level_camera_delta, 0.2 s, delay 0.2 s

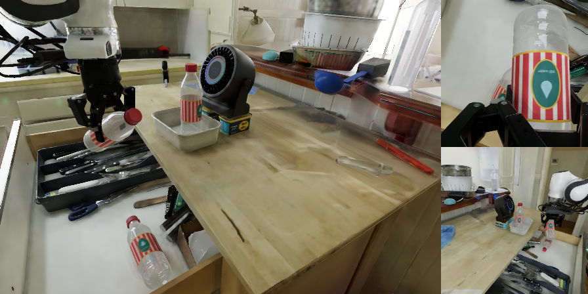R -232 247 506, 4 100 -6, 54 3 84, 58. Camera 312, 2 47 88, 100 -4 0

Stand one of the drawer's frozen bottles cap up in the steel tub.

R549433567479484463461
